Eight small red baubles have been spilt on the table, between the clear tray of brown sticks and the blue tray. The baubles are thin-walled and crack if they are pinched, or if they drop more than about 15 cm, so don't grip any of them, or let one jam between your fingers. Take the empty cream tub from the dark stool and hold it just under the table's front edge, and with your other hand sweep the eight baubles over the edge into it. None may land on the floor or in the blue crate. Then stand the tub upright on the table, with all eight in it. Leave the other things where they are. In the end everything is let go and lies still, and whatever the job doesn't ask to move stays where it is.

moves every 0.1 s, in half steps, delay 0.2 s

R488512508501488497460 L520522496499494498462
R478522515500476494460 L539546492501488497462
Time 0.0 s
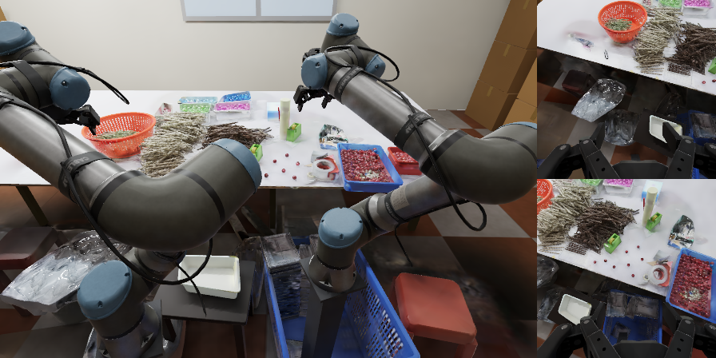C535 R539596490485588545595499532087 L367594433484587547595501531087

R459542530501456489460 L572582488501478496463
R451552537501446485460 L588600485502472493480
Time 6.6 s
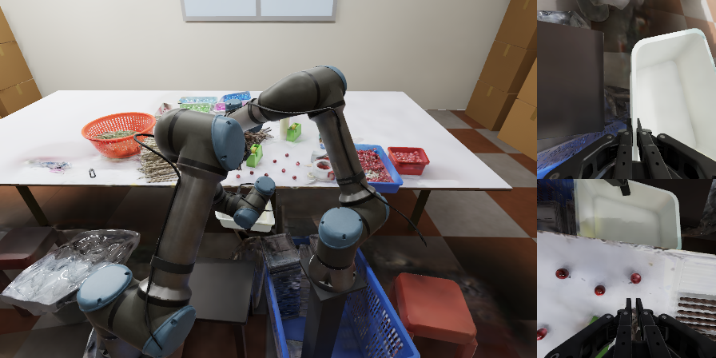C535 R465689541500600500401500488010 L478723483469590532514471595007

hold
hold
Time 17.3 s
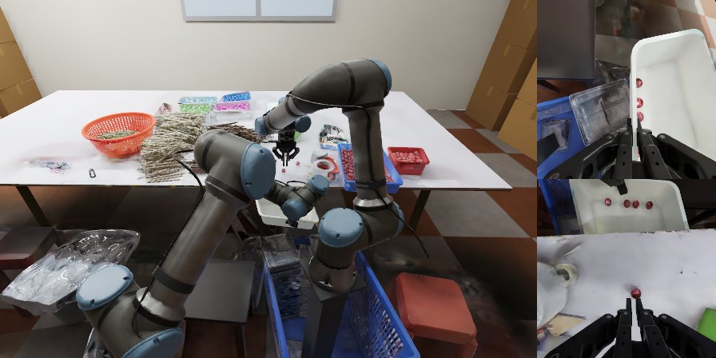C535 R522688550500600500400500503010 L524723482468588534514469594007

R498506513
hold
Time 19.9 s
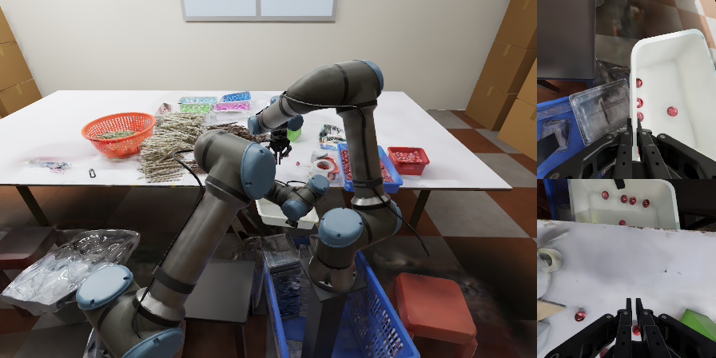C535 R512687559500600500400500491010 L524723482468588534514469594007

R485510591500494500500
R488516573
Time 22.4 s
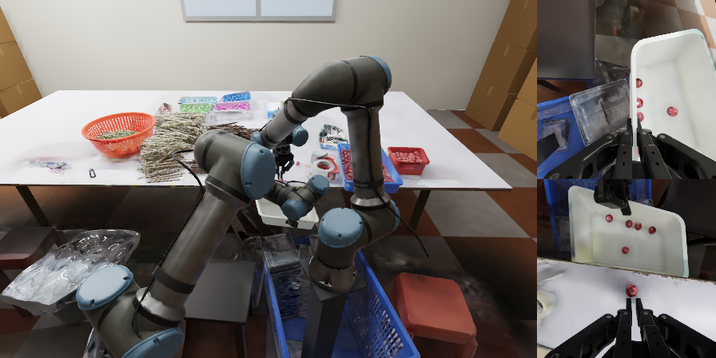C535 R517695523500600500401500487010 L524723482468588534514469594007

R517450488
R531452553500510500500
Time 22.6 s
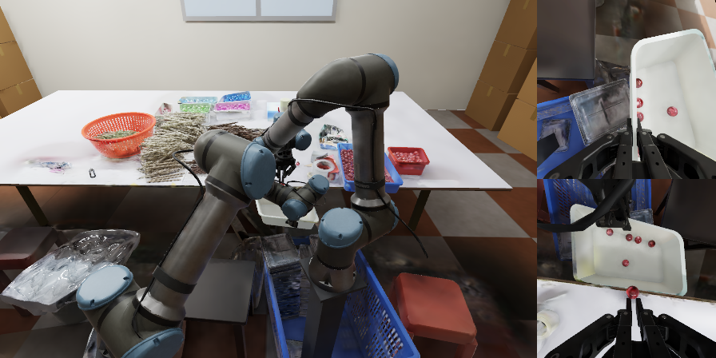C535 R518693517500600500401500487010 L524723482468588534514469594007

R542472592500520500500
R556494631500528500500
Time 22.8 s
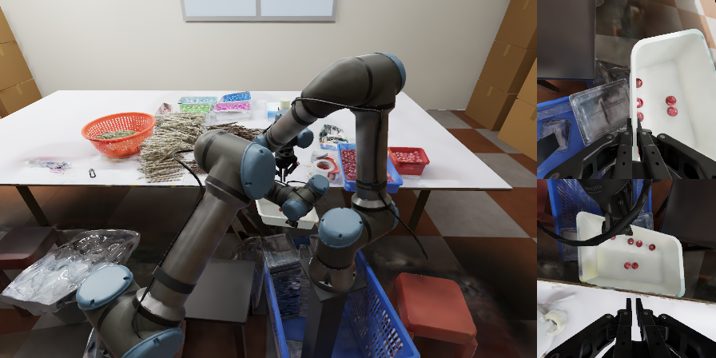C535 R521688522500600500400500490010 L524723482468588534514469594007

R561500640500530500500
R567502645500532500500
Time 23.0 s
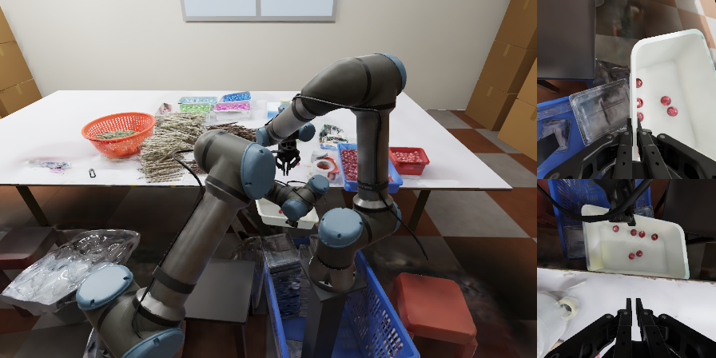C535 R524688531500600500400500497010 L524723482468588534514469594007

R564502643500532500500
R559502626500528500500
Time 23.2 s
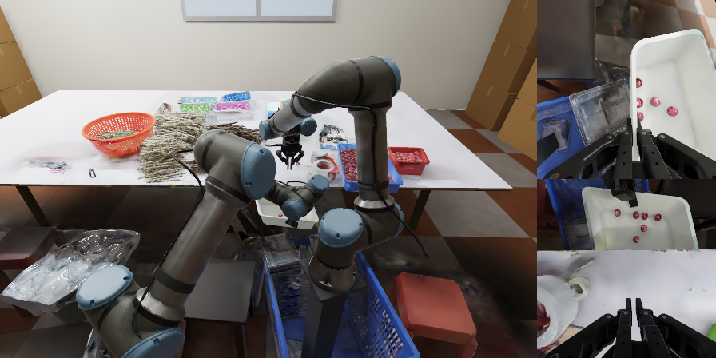C535 R530688544500600500400500507010 L524723482468588534514469594007

R551502614500524500500
R539506584499516498500
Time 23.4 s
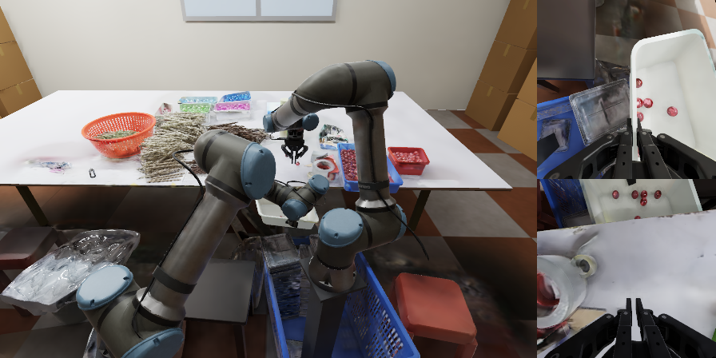C535 R537688559500600500402500518010 L524723482468588534514469594007

R530514568499510498500
R517512534
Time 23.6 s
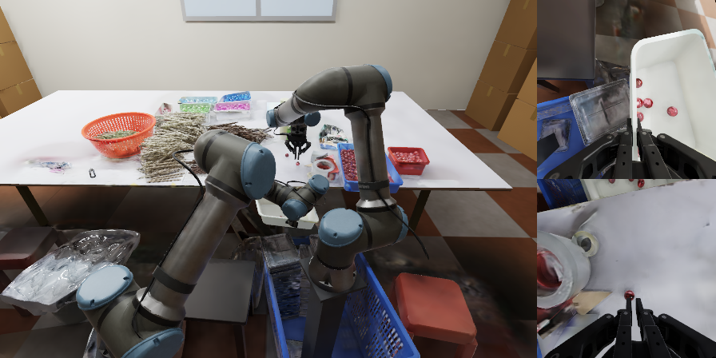C535 R541688567500600500403500523010 L524723482468588534514469594007

R507506515
hold
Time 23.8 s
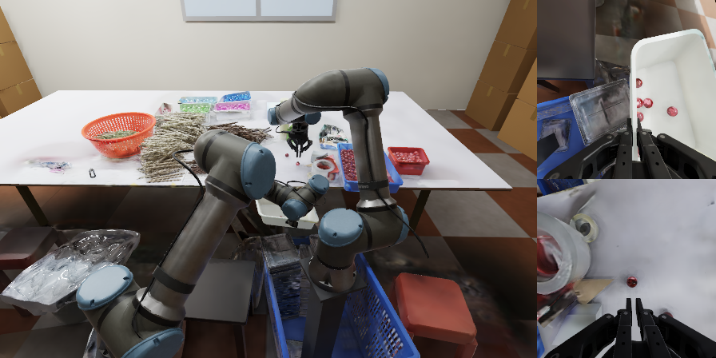C535 R542689570500600500403500524010 L524723482468588534514469594007

hold
R499516496
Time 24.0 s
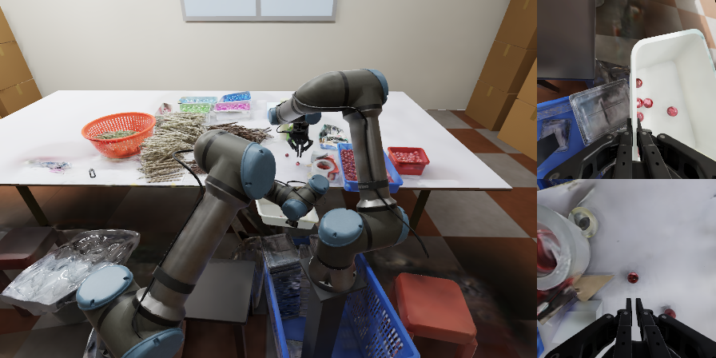C535 R542690570500600500403500524010 L524723482468588534514469594007

R498532494
R495536483
R491526471
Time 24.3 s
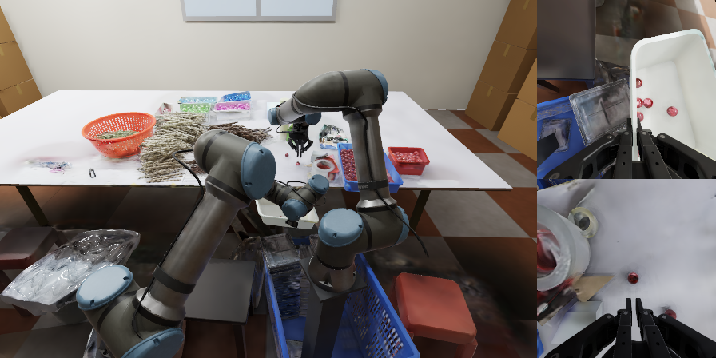C535 R542693569500600500403500524010 L524723482468588534514469594007

R486512456
R485500452
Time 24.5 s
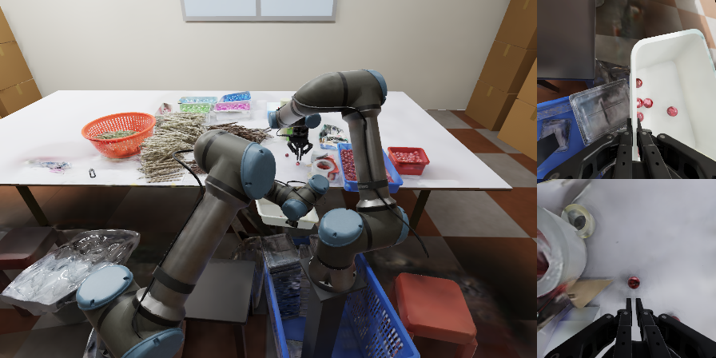C535 R541695566501600499403501524010 L524723482468588534514469594007

R482496430
R479496414
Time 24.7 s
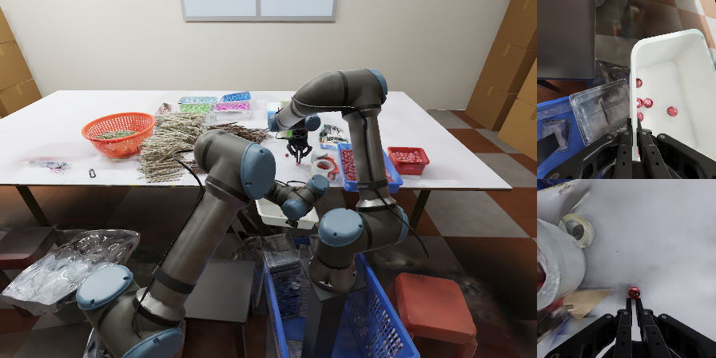C535 R540695563501600499403501524010 L524723482468588534514469594007

R474496397
R472496391
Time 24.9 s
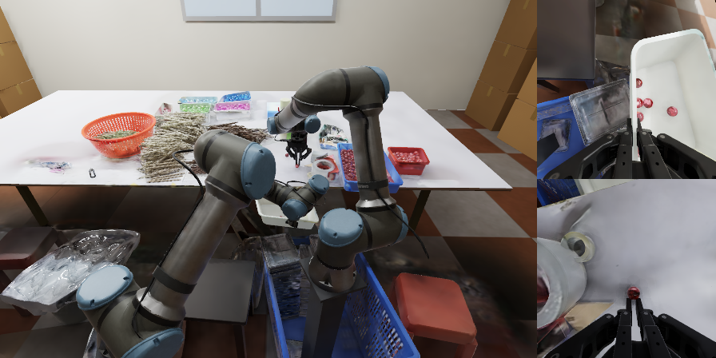C535 R538695553501600499403501524010 L524723482468588534514469594007

R471496388
R470498386
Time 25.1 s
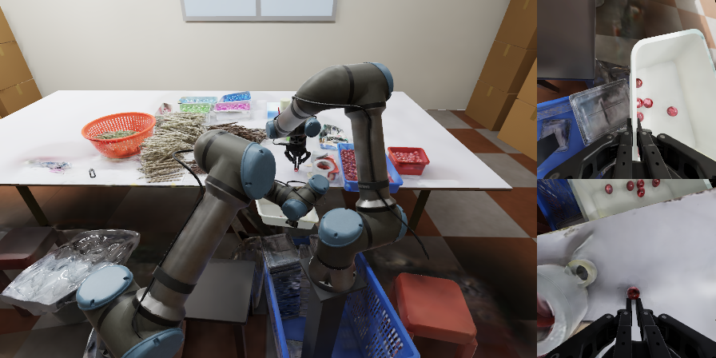C535 R536695543501600499403501524010 L524723482468588534514469594007

R471498390
R472498391
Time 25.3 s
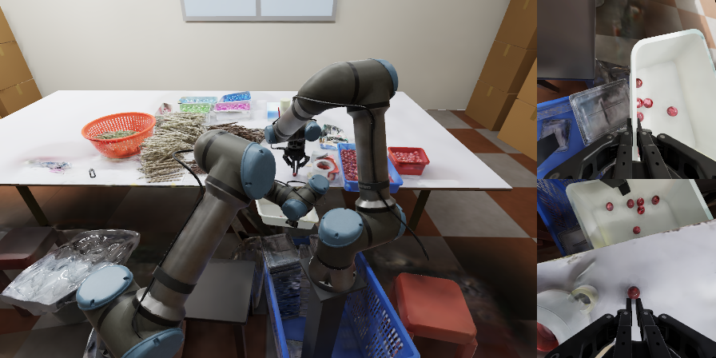C535 R534695535501600499403501524010 L524723482468588534514469594007

R475490407
R477486421
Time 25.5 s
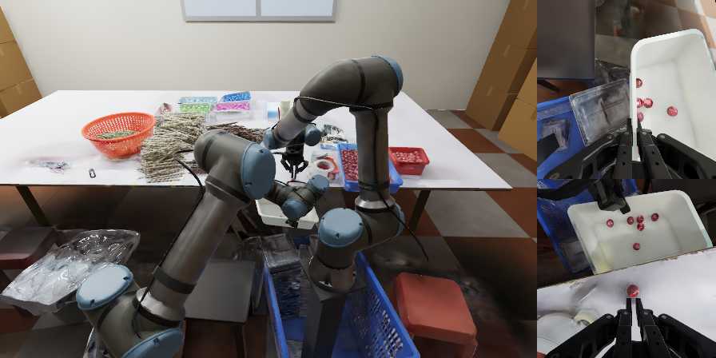C535 R531695523501600499403501524010 L524723482468588534514469594007

R487466479501498502500
R493450525
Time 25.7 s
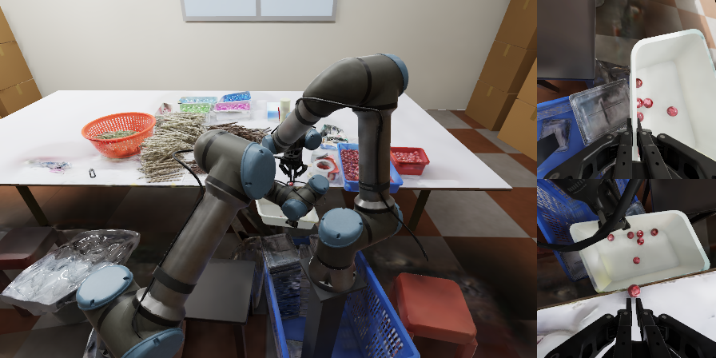C535 R529694516501600500403501524010 L524723482468588534514469594007

R497458591501494502500
R498482618500492500500
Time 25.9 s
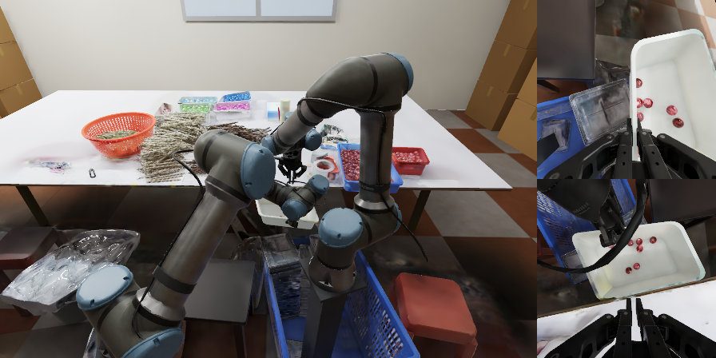C535 R528689520500600500403500523010 L524723482468588534514469594007

R498502647500490500500
R498502654500490500500
